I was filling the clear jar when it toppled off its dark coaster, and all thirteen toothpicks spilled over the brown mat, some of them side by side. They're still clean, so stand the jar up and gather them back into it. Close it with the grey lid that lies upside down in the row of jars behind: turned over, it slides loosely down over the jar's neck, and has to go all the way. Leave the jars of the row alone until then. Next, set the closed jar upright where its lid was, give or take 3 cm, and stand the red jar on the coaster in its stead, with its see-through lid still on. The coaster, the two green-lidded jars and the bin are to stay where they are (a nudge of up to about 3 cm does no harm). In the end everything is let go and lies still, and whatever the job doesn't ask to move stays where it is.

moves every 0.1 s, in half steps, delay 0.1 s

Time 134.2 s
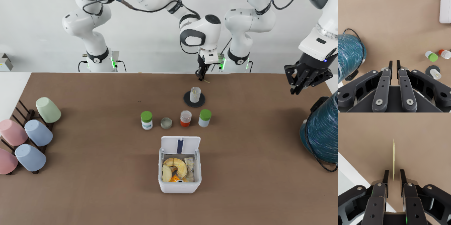C554 R549720473500600500444500417018e445597485 L602630371501600497401501513012e604582491

R496514502
R496512502502500500483
R496510502502500500483
R496500500502500500484
R492490500
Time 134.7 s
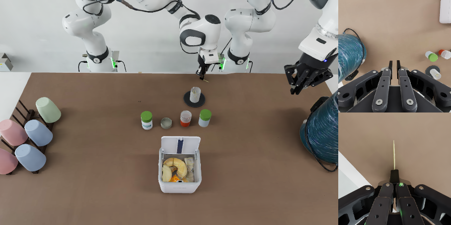C554 R550720473501600500444500417001e445597485 L602630371501600497401501513012e604582491

R492456496510510502500
R490424494516520504500
R488394486534538506499
R488366482548552508499
R484354474558562506499
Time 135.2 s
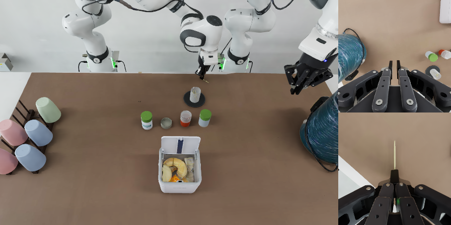C554 R549714470499599511431507428001e443597483 L602630371501600497401501513012e604582491

R484354470562564506499
R482362464566568504499
R484366462568570504499
R488376460568570504499
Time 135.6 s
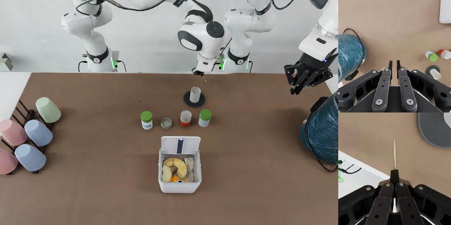C554 R545700461503594535412519457001e439596479 L602630371501600497401501513012e604582491

R492382458568568502499
R496396458568566500499
R500406458568566498499
R502418460568566498499
